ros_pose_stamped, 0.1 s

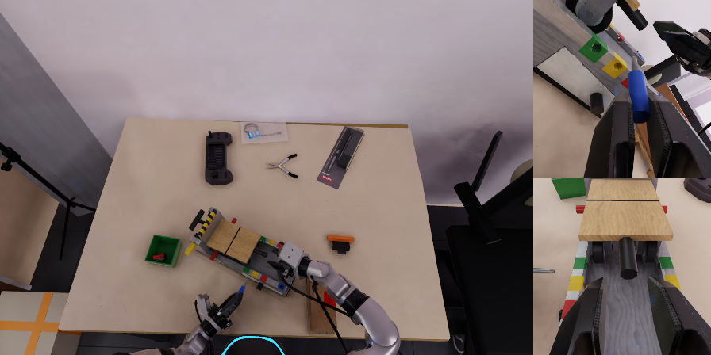R 336 -23 139, 35 79 -50, 92 -40 0, 30. L 236 70 83, 76 -65 3, -37 -40 84, 12. Camera 67 -24 1099, 48 3 -88, 5 -100 -1
right_pose: {position: {x: 0.3360, y: -0.0232, z: 0.1387}, orientation: {x: -0.725, y: -0.473, z: -0.420, w: 0.275}}
right_gripper: {position: 0.0300}
left_pose: {position: {x: 0.2359, y: 0.0699, z: 0.0828}, orientation: {x: 0.689, y: 0.102, z: 0.472, w: 0.540}}
left_gripper: {position: 0.0115}

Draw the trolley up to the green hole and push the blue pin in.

right_pose: {position: {x: 0.3358, y: -0.0232, z: 0.1387}, orientation: {x: -0.725, y: -0.472, z: -0.420, w: 0.275}}
right_gripper: {position: 0.0301}
left_pose: {position: {x: 0.2333, y: 0.0784, z: 0.0765}, orientation: {x: 0.687, y: 0.173, z: 0.449, w: 0.545}}
left_gripper: {position: 0.0000}
